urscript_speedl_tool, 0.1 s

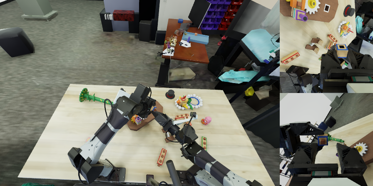R 103 612 351, -64 -4 77, 47 77 43, 59. L 79 588 366, 47 77 43, 44 -63 64, 31. Camera 865, 2 78 63, 100 -2 0

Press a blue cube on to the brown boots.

speedl(in_tool([-0.008, 0.001, 0.022, 0.01, -0.05, 0.01]), a=5) # right
rq_move(92) # right
speedl(in_tool([-0.002, -0.002, 0.006, 0.00, 0.00, 0.00]), a=5) # left
rq_move(255) # left
